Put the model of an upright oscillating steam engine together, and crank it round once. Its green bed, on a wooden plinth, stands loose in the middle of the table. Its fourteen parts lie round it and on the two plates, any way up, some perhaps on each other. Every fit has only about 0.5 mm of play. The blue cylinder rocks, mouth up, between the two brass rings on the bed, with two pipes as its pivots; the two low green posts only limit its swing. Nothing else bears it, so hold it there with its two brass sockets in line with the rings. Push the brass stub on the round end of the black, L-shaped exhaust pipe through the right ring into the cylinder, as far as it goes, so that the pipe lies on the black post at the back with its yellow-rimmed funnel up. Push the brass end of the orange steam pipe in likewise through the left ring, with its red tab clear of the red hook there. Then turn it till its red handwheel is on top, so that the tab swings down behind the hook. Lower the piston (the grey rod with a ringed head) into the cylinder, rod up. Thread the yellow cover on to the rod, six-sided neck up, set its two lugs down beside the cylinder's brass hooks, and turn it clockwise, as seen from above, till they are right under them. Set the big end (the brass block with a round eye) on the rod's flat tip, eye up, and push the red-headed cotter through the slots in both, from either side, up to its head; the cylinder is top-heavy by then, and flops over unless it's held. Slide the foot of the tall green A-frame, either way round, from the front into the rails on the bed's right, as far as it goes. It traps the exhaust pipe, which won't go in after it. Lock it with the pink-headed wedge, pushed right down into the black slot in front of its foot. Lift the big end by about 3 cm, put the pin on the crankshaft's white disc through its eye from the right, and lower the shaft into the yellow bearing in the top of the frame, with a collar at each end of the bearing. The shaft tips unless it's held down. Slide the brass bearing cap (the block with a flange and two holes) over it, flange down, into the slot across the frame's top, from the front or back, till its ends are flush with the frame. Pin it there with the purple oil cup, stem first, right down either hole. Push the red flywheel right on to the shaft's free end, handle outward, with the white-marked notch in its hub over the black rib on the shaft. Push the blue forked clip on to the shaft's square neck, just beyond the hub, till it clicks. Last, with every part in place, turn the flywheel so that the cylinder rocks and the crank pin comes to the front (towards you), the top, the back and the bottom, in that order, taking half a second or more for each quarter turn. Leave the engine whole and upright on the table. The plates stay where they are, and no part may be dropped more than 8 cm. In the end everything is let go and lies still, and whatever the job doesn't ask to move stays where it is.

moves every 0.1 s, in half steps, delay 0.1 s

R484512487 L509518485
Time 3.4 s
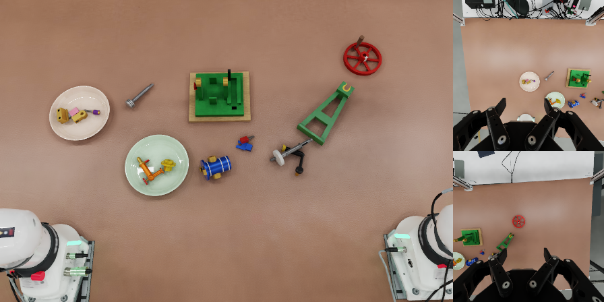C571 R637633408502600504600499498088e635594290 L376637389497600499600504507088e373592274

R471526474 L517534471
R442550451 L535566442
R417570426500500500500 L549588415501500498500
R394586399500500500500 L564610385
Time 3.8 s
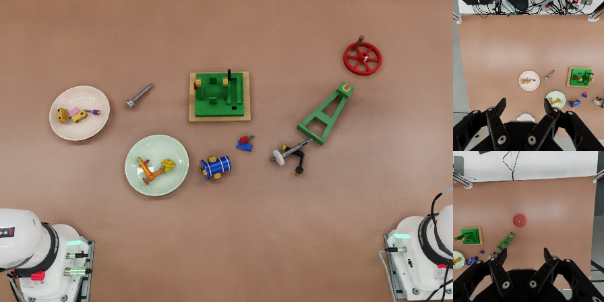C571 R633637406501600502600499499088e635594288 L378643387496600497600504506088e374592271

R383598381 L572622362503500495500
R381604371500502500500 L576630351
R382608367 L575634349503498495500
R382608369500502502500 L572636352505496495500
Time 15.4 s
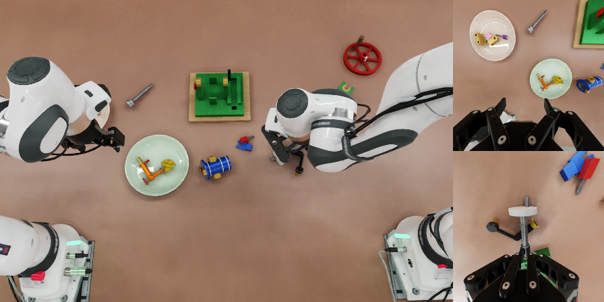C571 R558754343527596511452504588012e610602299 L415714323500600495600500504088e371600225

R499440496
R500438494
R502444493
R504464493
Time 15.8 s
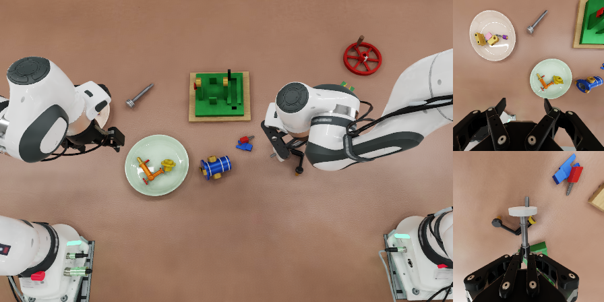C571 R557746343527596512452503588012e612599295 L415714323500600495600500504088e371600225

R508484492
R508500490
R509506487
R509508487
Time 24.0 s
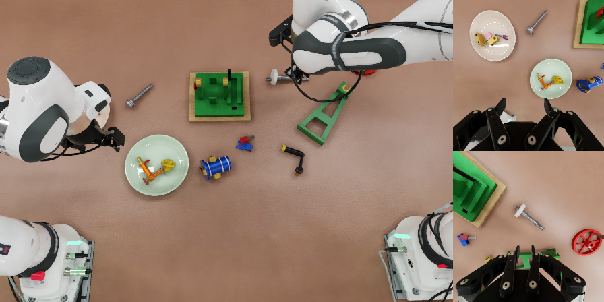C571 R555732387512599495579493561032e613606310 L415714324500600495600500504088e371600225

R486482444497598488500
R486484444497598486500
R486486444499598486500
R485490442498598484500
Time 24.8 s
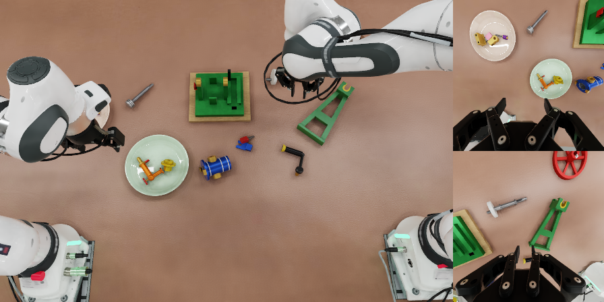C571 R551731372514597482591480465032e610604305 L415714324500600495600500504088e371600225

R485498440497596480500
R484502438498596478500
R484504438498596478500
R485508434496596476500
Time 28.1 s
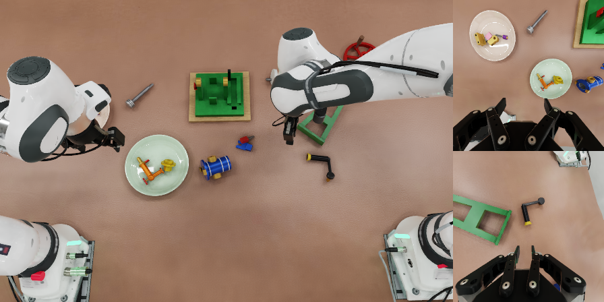C571 R546747343509592462471466411032e603606302 L415714324500600495600500504088e371600225

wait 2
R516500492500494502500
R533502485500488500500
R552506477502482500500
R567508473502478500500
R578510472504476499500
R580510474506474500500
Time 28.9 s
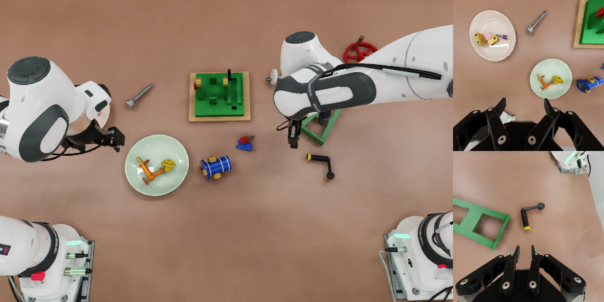C571 R550747339511591461476464410032e604605301 L415714324500600495600500504088e371600225

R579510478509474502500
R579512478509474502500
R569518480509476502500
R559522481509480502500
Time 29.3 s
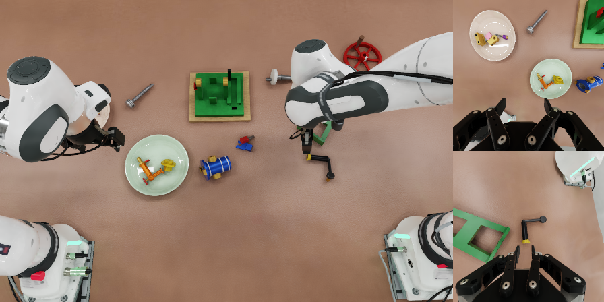C571 R559749335515591462485464408032e607602298 L415714324500600495600500504088e371600225

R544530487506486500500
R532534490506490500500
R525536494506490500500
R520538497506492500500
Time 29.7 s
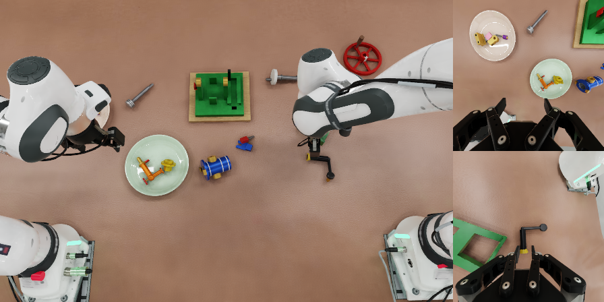C571 R564752332516591463489464407032e608601297 L415714324500600495600500504088e371600225

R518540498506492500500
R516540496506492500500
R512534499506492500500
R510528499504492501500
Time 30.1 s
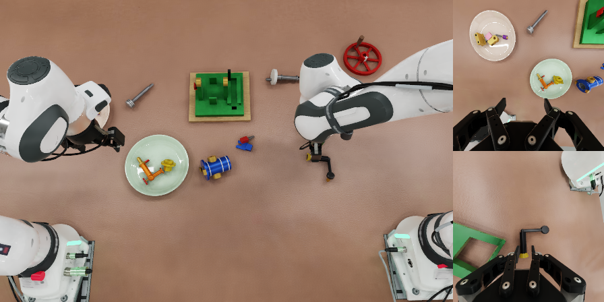C571 R566755331516592464489465407032e608602298 L415714324500600495600500504088e371600225

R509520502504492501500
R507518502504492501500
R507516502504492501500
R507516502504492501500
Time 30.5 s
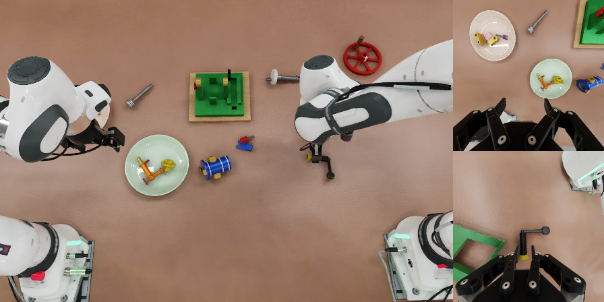C571 R566756331516592464489465407032e607602298 L415714324500600495600500504088e371600225

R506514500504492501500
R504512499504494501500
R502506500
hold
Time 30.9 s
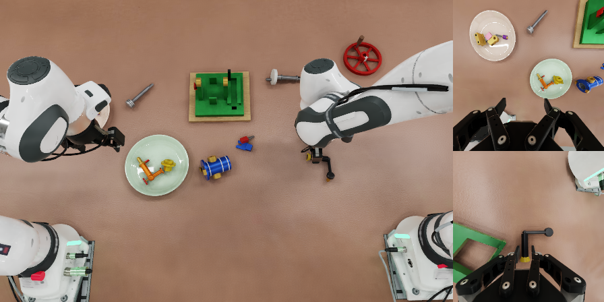C571 R567758331517593466492467406032e607603299 L415714324500600495600500504088e371600225

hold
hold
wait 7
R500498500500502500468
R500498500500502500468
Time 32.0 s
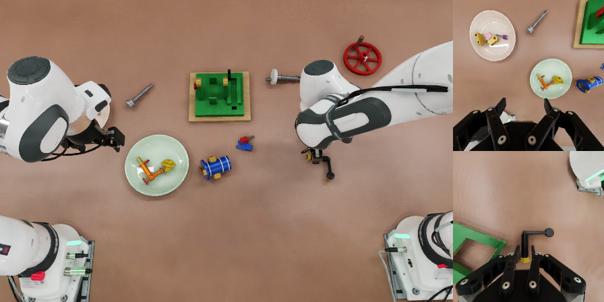C571 R567758331517593467493467406031e607603299 L415714324500600495600500504088e371600225

R500498500500502500470
R500498500500502500484
R500498500500502500484
R500498500500502500484
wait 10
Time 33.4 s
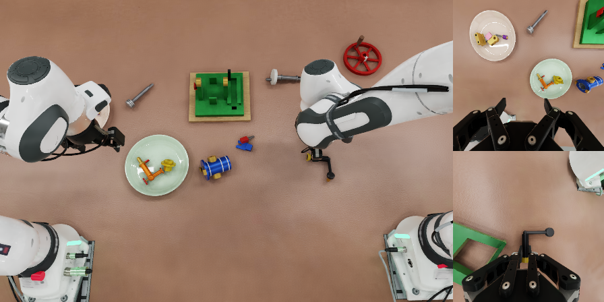C571 R567758332517593467492468406017e607602298 L415714324500600495600500504088e371600225

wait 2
R500486498
R500474498
R501454498
R503438495
R503436495
R505440497
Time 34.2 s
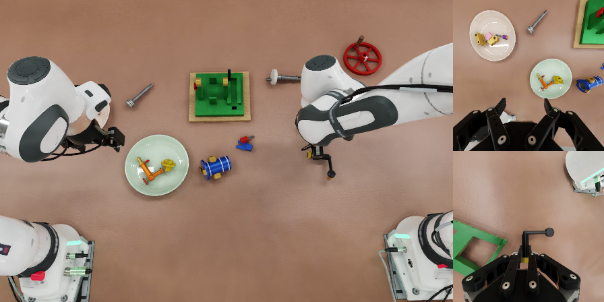C571 R566752332516593467492468406017e609600296 L415714324500600495600500504088e371600225

R507462496
R507480494
R509494494
R509502496
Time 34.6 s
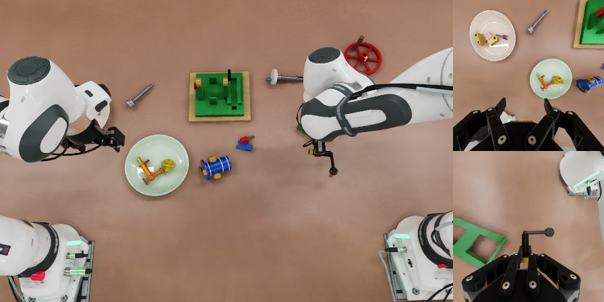C571 R566746332516593467492468406017e613598292 L415714324500600495600500504088e371600225

R507502496
R506502499
R504500499
hold
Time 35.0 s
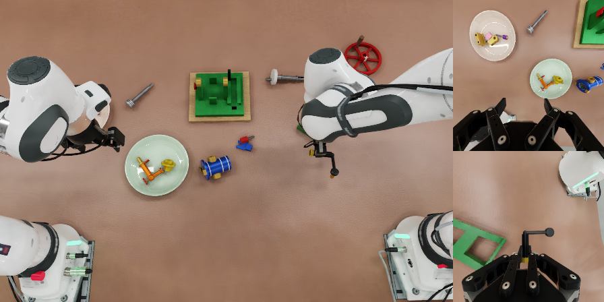C571 R566746331516593467492468406017e613598292 L415714324500600495600500504088e371600225

hold
hold
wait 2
R486492520502500510490 L517504502499510494500
R474484537505500521490 L534510504498520490500
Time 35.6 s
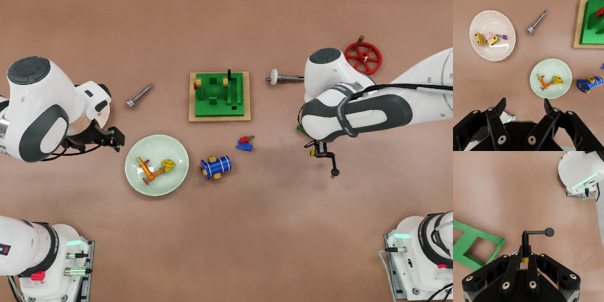C571 R567746331516593466492467406017e613598292 L415714323500600495600500504088e371600226

R447466575511502545490 L565516510495538481500
R427450603514504564490 L591524518493550473500
R414434631520504578490 L621532523489562464500
R407424647524504585490 L640538524486570460500
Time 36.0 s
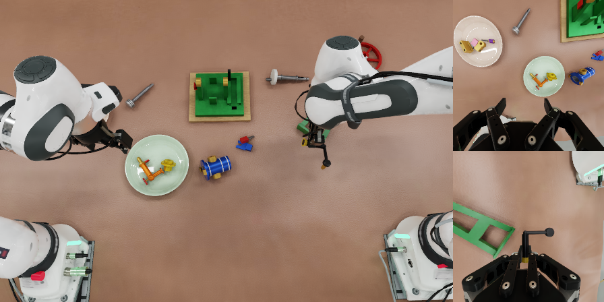C571 R559742340495595470496469405017e616597291 L422715324506600493599494486088e370597233

R403422656526506586490 L653544525485576458500
R400422659528506586490 L658548528485578456500
R396426660527506584490 L664556527485578456500
R393434663527506584490 L665562524485578456500
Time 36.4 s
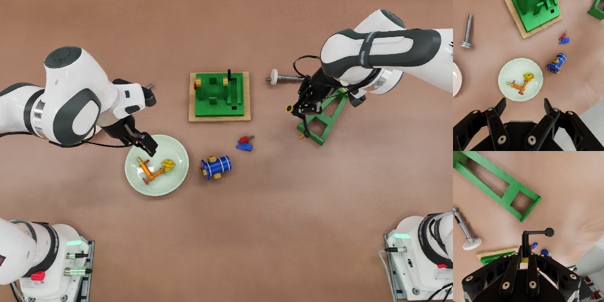C571 R546729362450585482504481402017e619597293 L442720326519596481583474451088e374592254

R388442662524506585490 L665576518487574456500
R387446667522506585490 L664586512487570458500
R396456660520506579490 L643594501491556463500
R404462652521506575490 L622594492493542471500
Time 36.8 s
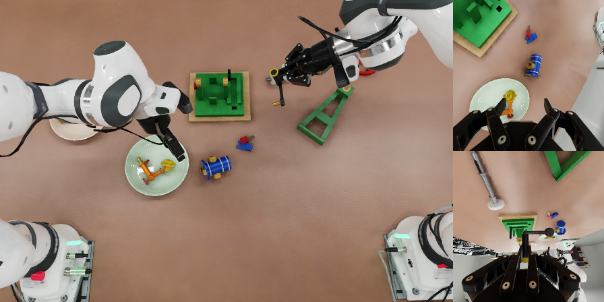C571 R531716383417555493505495400017e619601303 L463731326526590465553457427088e386594279

R422476623517504560490 L589578486497524478500
R436484597514504546490 L566558483500512484500
R455496565507504529490 L543526491503504487500
R469500541506504515490 L526502497503502487500
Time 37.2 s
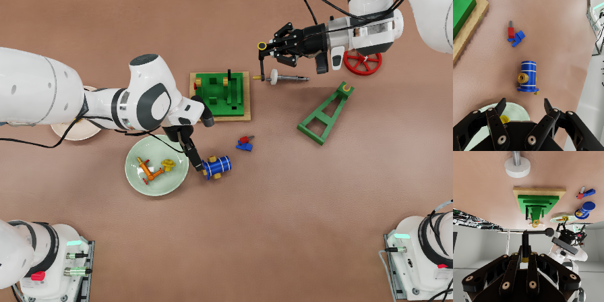C571 R521710399404528498503504400017e617610317 L475745324526587458540451423088e397602294

R481504523504502507490 L519488503503500489500
R487502516503502505490 L516484506503500489500
R491504515 L516484506503500489500
R493506514 L514484505503500489500
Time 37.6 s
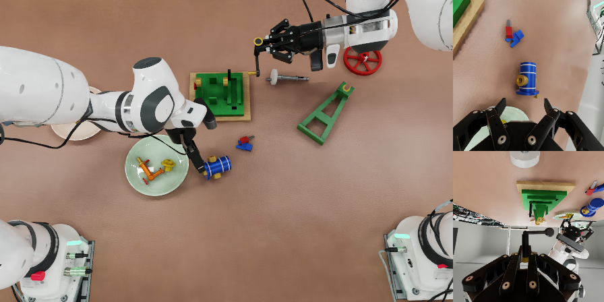C571 R519709401403525498503506400017e617612320 L476746323527587458539450422088e398603296

R495510512 L511486503504500491500
R494510510 L504488501503500495500
R496508507 L498490500
R497504505 L496492499
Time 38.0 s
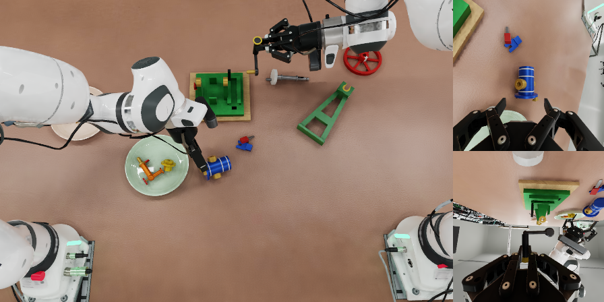C571 R518710402403523499502506400017e617613321 L478746324530586459537450422088e398603296

L494492500
L493494498
L492498494
L494500493
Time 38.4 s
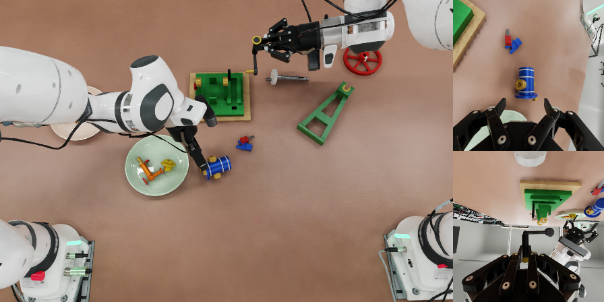C571 R518710403403523499502507400017e617614322 L478745324530586459537450422088e397602295

L497500495
hold
hold
hold
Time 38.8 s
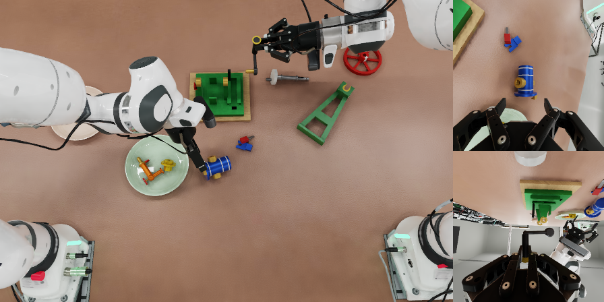C571 R518710403403523499502507400017e617614322 L477745324530586459537450422088e397602295

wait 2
L507516496498500499500
L512530491
L515544486
L518554483498500499500
L520560482
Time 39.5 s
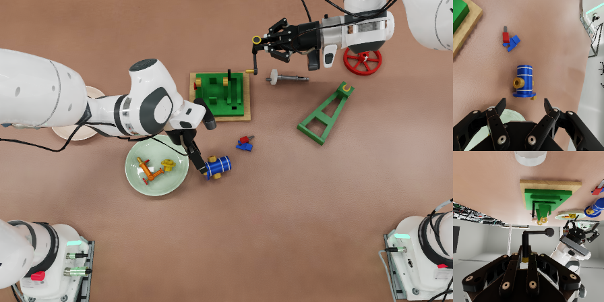C571 R518710403403523499502507400017e617614322 L478746322531586459537449422088e397602295

R503500497 L521560484
R503502497 L520554489
R503502495 L521546493
R503502495 L520536497
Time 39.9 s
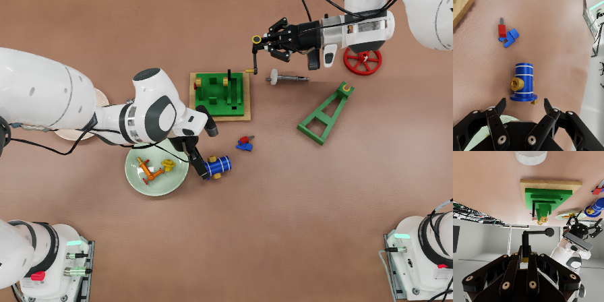C571 R518710403403523500502507400016e617614322 L479751319531586458537449422088e400604298

R503502497 L519528501
L519522503
L517520504
L517520504
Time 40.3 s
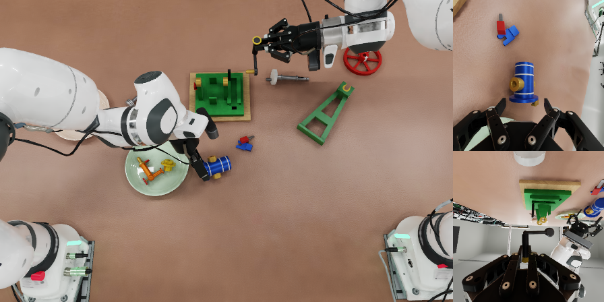C571 R518710403403523499502507400016e617614321 L479753319531586458537449422088e401605299

L517518504
L513516503
L507510502
L501504504
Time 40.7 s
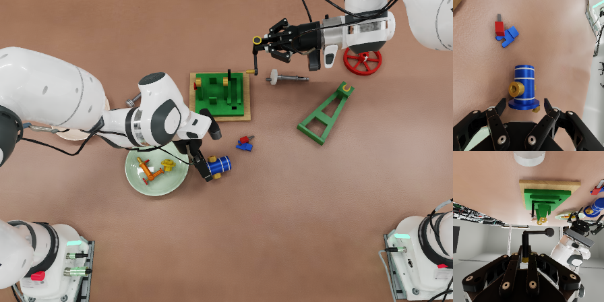C571 R518710403403523499502507400016e617614321 L481755319531585458536448422088e402607301

L497498503
L497494503
L494494501
L494494501
L494494500
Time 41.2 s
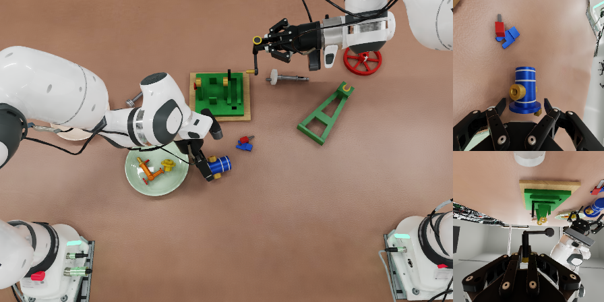C571 R518710403403523500502507400016e617614321 L482756319531585458536448423088e403608302

L496494499
L495494497
L497494497
L495494497
L495494497500500500460
L495494497500500500460
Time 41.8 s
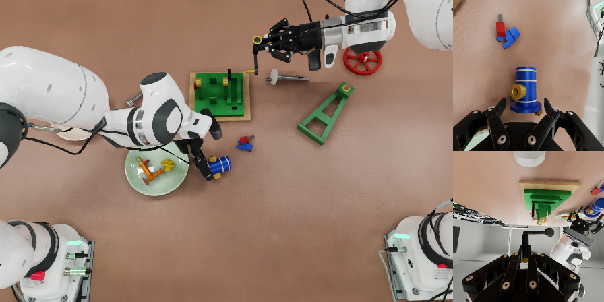C571 R518710403403523500502507400016e617614321 L482756320531585458536448423088e403608302

L495494497500500500460
L495496497500500500460
L496498499500500500460
L498498500500500500460
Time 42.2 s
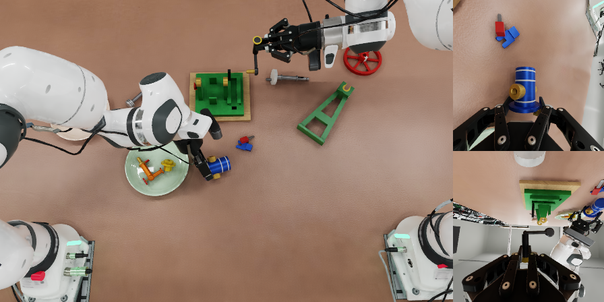C571 R518710403403523500502506400016e617614321 L482755319531585458536448422068e403607301

L498498500500500500460
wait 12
L502486500
L502474500
L502454500
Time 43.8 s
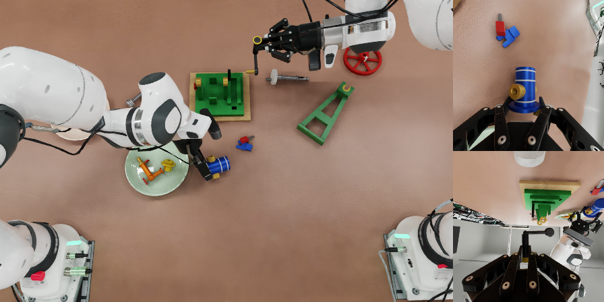C571 R518710403403523500502506400016e617614321 L481755319531585458536448422068e402607301

L500438498
L497436497
L493440498
L491460498
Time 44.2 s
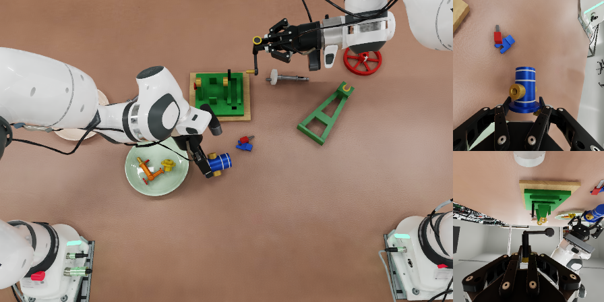C571 R518710403403523500502506400016e617614321 L482748320533585458534448422068e400604297

L491480498
L491494498500498506490
L493502498498498507490
L496504499497498505490
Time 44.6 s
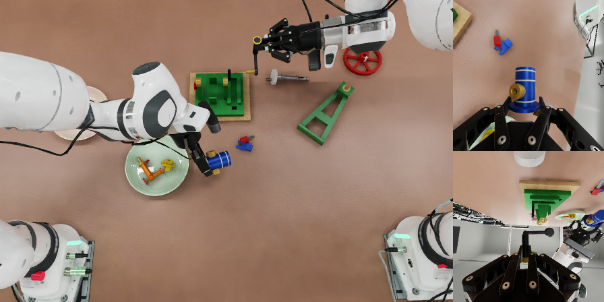C571 R518710403403523500502506400016e617614321 L482743319533585458535448422068e398601294

L496502501
hold
L499502502
hold
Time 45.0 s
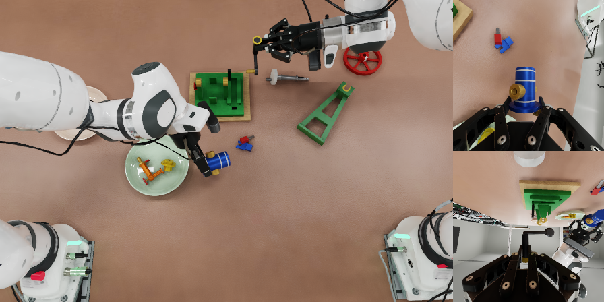C571 R518710403403523500502506400016e617614321 L481744319532585458536448423068e398601294

hold
L504500501
L505500503
L505500503
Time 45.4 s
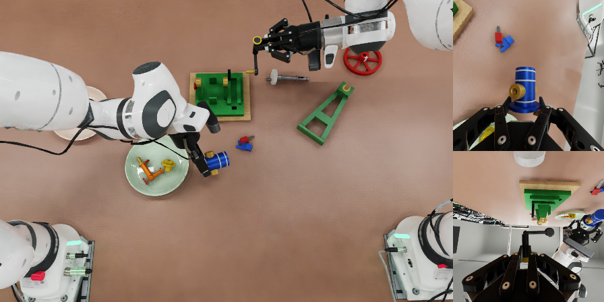C571 R518710403403523500502506400016e617614321 L481744319531585458537448423068e398601294

L504500501
L504502501
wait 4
R496516499 L503494512491492504490
R492530500 L504486524483484506490
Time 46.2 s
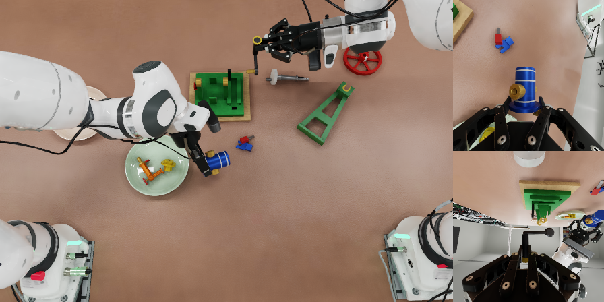C571 R518710403403523499502506400016e617614321 L481743319531585457537448423068e397602294

R481558499 L507466552468470512490
R471584499 L509452576457458517490
R456578505 L512436598445448520490
R443562512 L515428610437442522490
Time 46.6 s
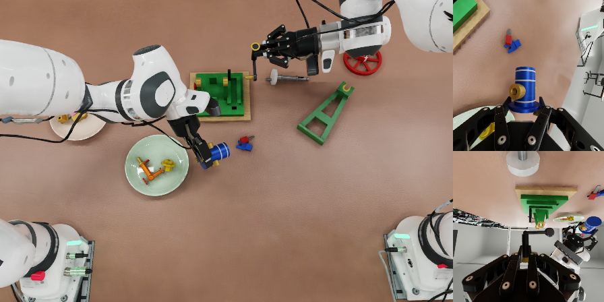C571 R517717401403525498503505400016e615616323 L481737325533579449552439440068e396603297

R437534520503504505490 L519426615434438523490
R436514523505506505490 L523428614432438523490
R452502522505506505490 L530430612431436522490
R468496520503506505490 L538428610429434520490
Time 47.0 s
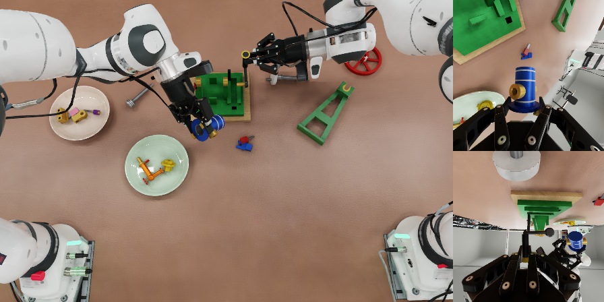C571 R510723400403526497504504400016e612621326 L481724342541566437575436481068e394608307

R482498519503506505490 L544424609428432518490
R490500519501506506490 L544422610428432516490
R492502518501506506490 L545426612428432516490
R492500518501506506490 L542428615428432516490
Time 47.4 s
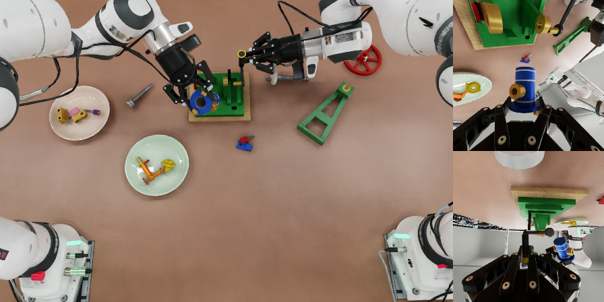C571 R508723400404526497504505400016e611621326 L483713358555550433581450530068e392614316

R491502515501506506490 L540438616430432516490
R494502510503504505490 L539446614430432516490
R497502505 L535464607434436515490
L533480597437440512490
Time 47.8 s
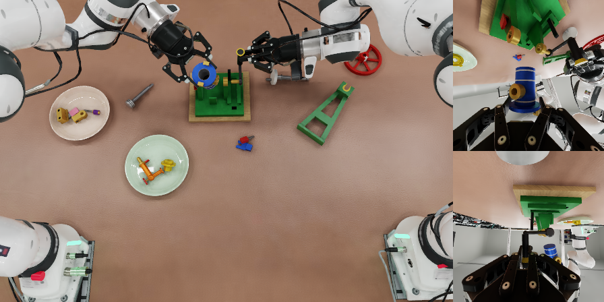C571 R507723402403524500502506400016e611622327 L486704374572537441569478569068e390619322

R500498502 L529508573454454507490
R500496502 L527532557468464504490
R500496498 L526548539481476499490
R500498498 L525552527488484495490
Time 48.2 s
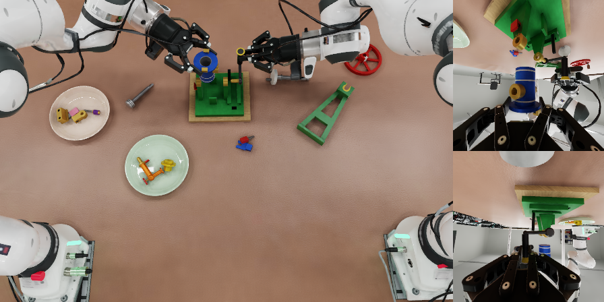C571 R507723403403523500501507400016e611623328 L486705382580531448554499584068e389622325

L522538523494488493490
L522520523496488493490
L522504523498488492490
L522496521500490492490
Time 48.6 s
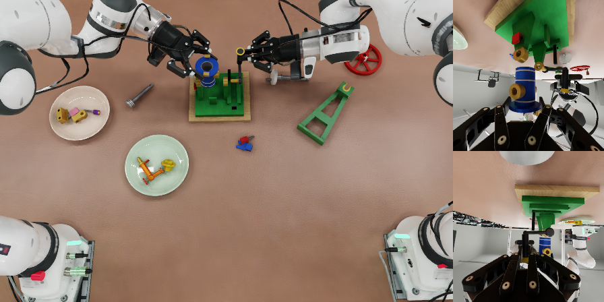C571 R507723403403523500501507400016e611623328 L487711383581530449553503585068e390625327

L521494519500490494490
L521496519500490494490
L518498514500492494490
L513502509501494496490
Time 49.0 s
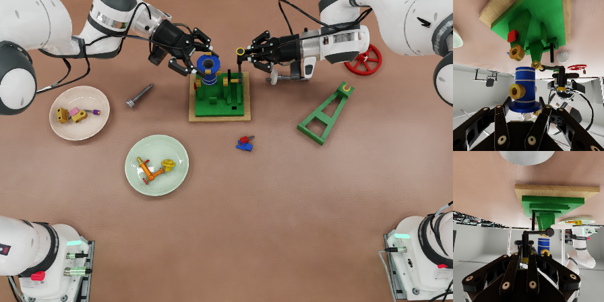C571 R507723403403523500501507400016e611623328 L488710385582528451550503586068e390626327

L507504504
L502504501
hold
hold
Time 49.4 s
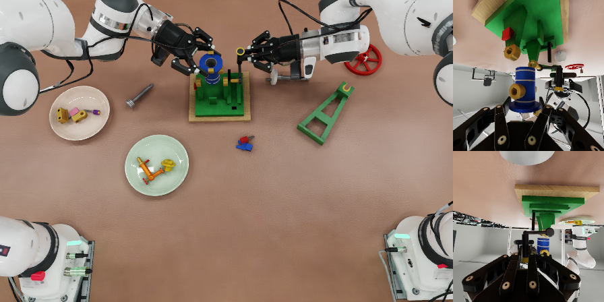C571 R507723403403523500501507400016e611623328 L490711386584527453549502587068e391626327

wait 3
L498506499
L498512499
L498518499
L500524498
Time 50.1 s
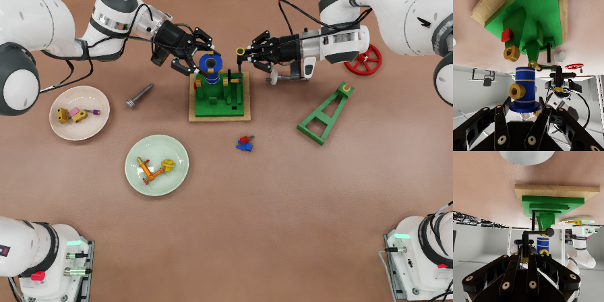C571 R507723403403523500501507400016e611623328 L490711386584527453549501587068e391626328

L500526498
L500526498
L500526498
L500524500
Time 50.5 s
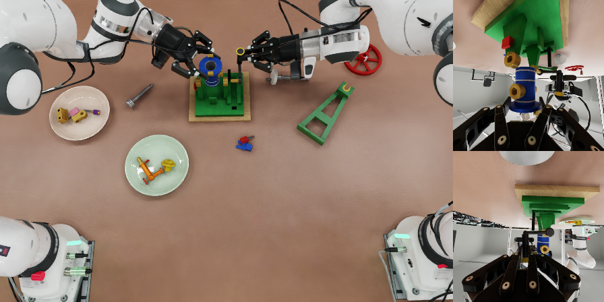C571 R507723403403523500501507400016e611623328 L489715385584527453549501587068e391628328

L500524500
L500522500
L500522502
L500522502502500500490
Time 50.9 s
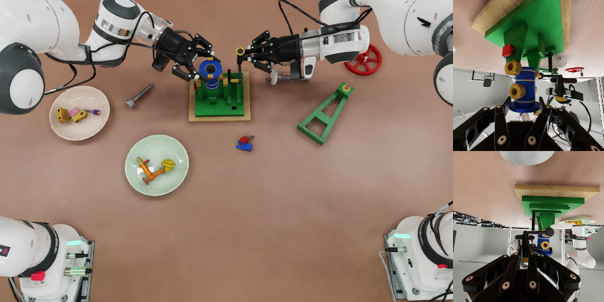C571 R507723403403523500501507400016e611623328 L489718385584527453549501587068e391629329

L502516501
L502516501
L502514501
L502514501
